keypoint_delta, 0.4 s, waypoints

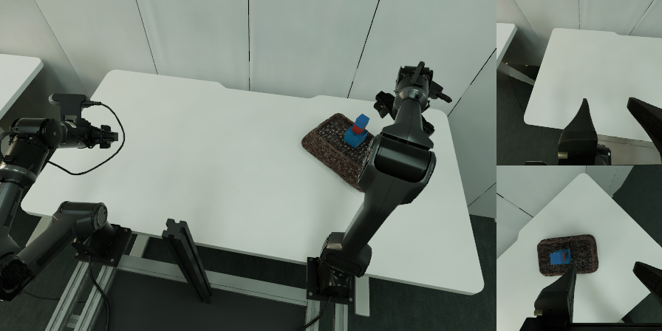R 410 660 595, 29 92 26, 60 4 -80, 99. L -389 630 535, 3 78 63, 100 0 -5, 69. Camera 915, 0 82 57, 100 1 0

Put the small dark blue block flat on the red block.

R511507476502499506505499497 L500500500504500500495500500
